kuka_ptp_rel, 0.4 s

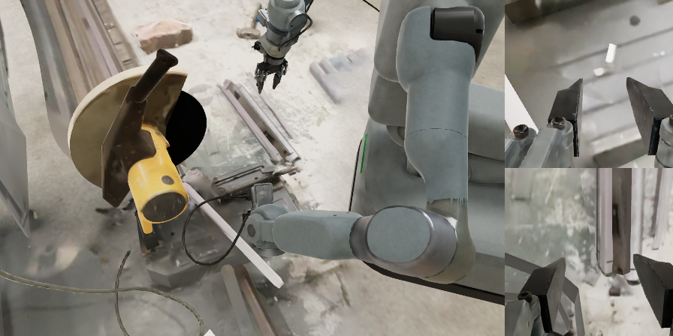R joints 12 50 -69 117 153 37 83, 365 -117 288, 16 -11 -98, -71 -70 -4, 51. L joints 73 -21 6 -97 -24 1 31, 304 246 140, 25 -59 -77, -93 -38 -1, 31. Camera 148 873 1096, 17 -63 -76, -97 -26 0

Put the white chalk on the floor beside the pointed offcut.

R: GRIP(50.9)
L: PTP_REL {A1 -2.93, A2 -1.27, A3 1.56, A4 0.11, A5 3.23, A6 1.22, A7 2.97}
L: GRIP(30.5)
